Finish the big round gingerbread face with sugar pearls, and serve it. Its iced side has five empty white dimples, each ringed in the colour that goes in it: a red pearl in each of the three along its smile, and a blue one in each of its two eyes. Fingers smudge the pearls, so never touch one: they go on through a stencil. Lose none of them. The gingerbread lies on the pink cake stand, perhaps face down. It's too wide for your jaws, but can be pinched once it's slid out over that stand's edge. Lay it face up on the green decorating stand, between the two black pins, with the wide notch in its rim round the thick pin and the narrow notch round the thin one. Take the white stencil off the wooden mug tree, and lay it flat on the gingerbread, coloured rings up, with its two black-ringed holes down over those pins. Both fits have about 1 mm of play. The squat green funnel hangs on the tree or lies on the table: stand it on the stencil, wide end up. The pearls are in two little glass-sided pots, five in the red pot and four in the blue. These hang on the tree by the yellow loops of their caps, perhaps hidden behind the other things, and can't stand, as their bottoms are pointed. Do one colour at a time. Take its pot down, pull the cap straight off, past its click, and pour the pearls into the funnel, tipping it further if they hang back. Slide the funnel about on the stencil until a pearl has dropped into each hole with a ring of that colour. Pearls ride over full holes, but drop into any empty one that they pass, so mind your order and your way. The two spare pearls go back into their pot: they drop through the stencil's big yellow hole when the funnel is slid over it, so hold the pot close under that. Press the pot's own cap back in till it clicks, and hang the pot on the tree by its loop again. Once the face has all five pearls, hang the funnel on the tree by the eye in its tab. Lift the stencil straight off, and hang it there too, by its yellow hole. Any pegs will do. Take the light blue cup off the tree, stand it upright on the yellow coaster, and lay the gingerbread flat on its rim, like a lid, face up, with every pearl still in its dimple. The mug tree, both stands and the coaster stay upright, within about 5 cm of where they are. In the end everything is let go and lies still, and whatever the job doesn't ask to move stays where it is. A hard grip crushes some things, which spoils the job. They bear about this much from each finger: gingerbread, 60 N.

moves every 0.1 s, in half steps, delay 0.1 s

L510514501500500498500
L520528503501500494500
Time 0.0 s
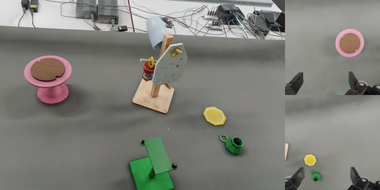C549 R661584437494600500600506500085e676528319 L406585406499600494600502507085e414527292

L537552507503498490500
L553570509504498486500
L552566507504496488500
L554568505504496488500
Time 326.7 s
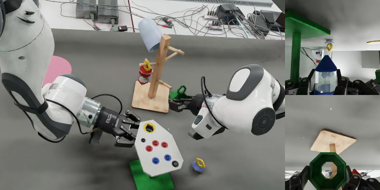C549 R555659388464564568410495457068e647533316 L529668350595524480520503598040e435545320

R488540517507478495490e468518526
R484534514502484498490e472518527
R482532514498490500490
R480530512496492501490
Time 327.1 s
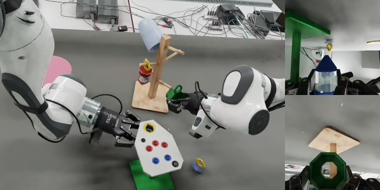C549 R554663393461562568414503448068e642535319 L529668350595524480520503598040e435545320

R479530509494492503490
R477530505494492503490
R484528498492494503490
R487520492492494503490
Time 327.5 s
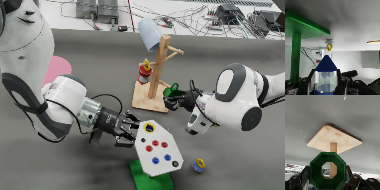C549 R551665397461561569415504448068e639537321 L529668350595524480520503598040e435545320

R492514487491494505490
R496512483491494505490
R498510482491494505490
R498510482491494505490
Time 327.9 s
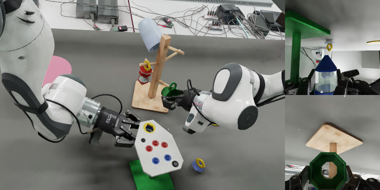C549 R550666398460561568415504448068e637539322 L529668350595524480520503598040e435545320

R500510484494496503490
R502508486
R501506490
R503504492
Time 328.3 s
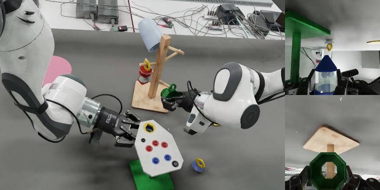C549 R550667397458563566416501446068e637539322 L529668350595524480520503598040e435545320

R504504497
R504504499
R504502499
R504502499
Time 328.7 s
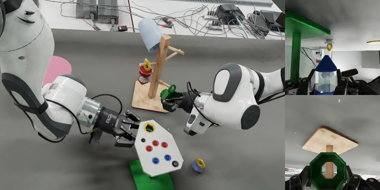C549 R549668396458563565416500446068e637539322 L529668350595524480520503598040e435545320

R504500499
hold
hold
hold
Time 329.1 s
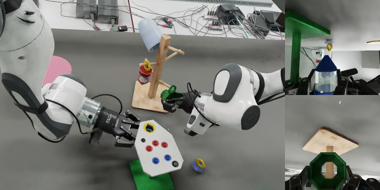C549 R550668396458563565416500446068e637539323 L529668350595524480520503598040e435545320

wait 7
R502496502
R502498502
hold
R500498502
R499500504
R499500504
R499500504
R499500506
R499502506
R499502508
R499502508
R499502508
R497502508
R497504508
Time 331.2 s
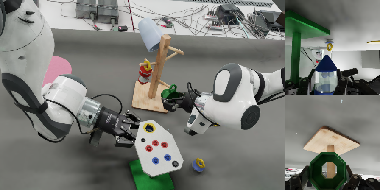C549 R550668397458563566416500446068e637539323 L529668350595524480520503598040e435545320

R495504507
R495504507
R493504507
R493504507
R493504507
R491506509
R491506507
R491510505
R494512503
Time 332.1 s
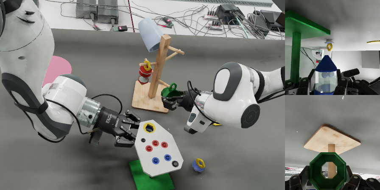C549 R550667398458562566416500446068e637539323 L529668350595524480520503598040e435545320

R494512503
R494512503
R494510503
R494510503
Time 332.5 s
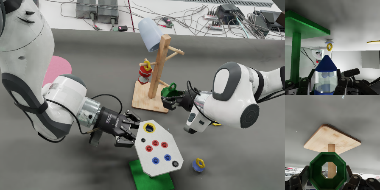C549 R550668398458562566416501446068e637539323 L529668350595524480520503598040e435545320

R494512503
R494512503
R494510503
R496506501
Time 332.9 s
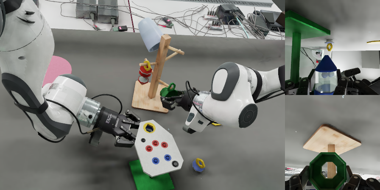C549 R549669399458562566416501446068e636540324 L529668350595524480520503598040e435545320

R496502501
hold
R498500500
R498500500
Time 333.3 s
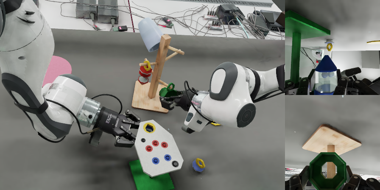C549 R549669400458562566416501446068e635540324 L529668350595524480520503598040e435545320

R498502502
hold
hold
hold
hold
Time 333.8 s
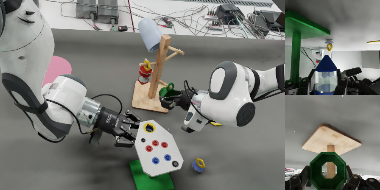C549 R548669400458563566416501446068e635541324 L529668350595524480520503598040e435545320

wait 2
R497502506
R492504511
R490508517
R487510519
R488514517
R490516513
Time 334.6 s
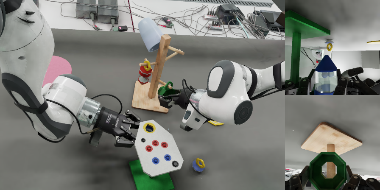C549 R547670402458563566416501446068e634542325 L529668350595524480520503598040e435545320

R493512507
R494508503
R496502499
hold
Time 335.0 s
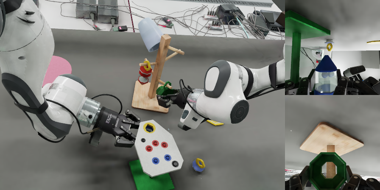C549 R546672404458563566416501446068e632543326 L529668350595524480520503598040e435545320

R498500498502500500517
R498500498502500500517
R498500498502500500517
R500500498502500500515
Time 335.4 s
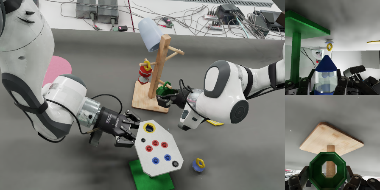C549 R546672404458563566416501446076e632543326 L529668350595524480520503598040e435545320

hold
hold
hold
hold
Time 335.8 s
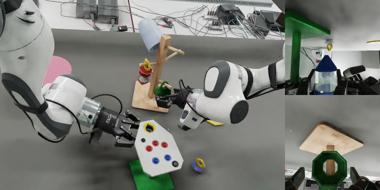C549 R546672403458563566416501446085e632543326 L529668350595524480520503598040e435545320

hold
hold
hold
hold
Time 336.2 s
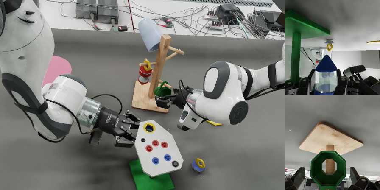C549 R546672404458562566416501446085e631543326 L529668350595524480520503598040e435545320

R509490489
R515478478
R523466467
R528450457
R538434444
R544424437
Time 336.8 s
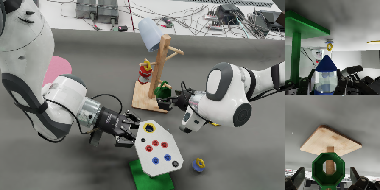C549 R548671400458563565416501445085e634541325 L529668350595524480520503598040e435545320

R556424423488514502500
R566428414475524503500
R564444412461536503500
R560458413451542506500
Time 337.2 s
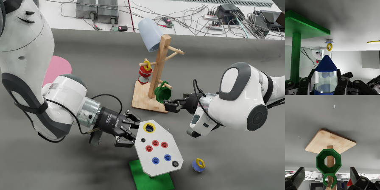C549 R553663390461566564412495453085e643535320 L529668350595524480520503598040e435545320

R555472418444544509500
R553480422442544511500
R552490426442546511496
R554494428444546513500
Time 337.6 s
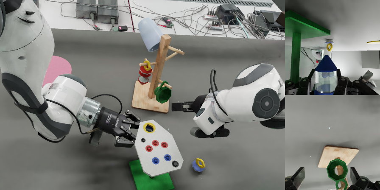C549 R560662379474581552404482480085e653531316 L529668350595524480520503598040e435545320

R554500428444546513489
R554504426444546515492
R552506428444546515486
R550508428445546517492
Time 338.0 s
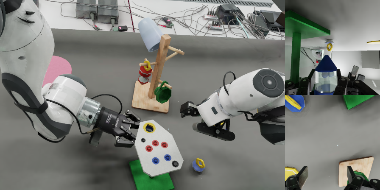C549 R569665370483593532404477514074e658529314 L529668350595524480520503598040e435545320

R546510429445546517488
R545510431445546517495
R539510431445546519495
R535508430445544519500
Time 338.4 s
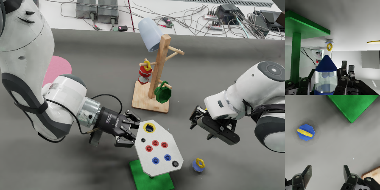C549 R576671359483598509413481546062e661528312 L529668350595524480520503598040e435545320

R528506427445544521500
R522506426443544521500
R513508433449538520500
R504512442457534521500
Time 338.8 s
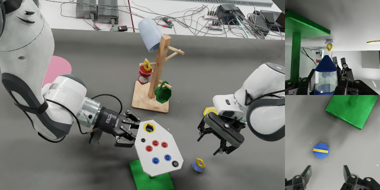C549 R582676347477596485429494570062e662528312 L529668350595524480520503598040e435545320

R491520462474522517500
R481532477488512513500
R480528495497506508500
R481520506
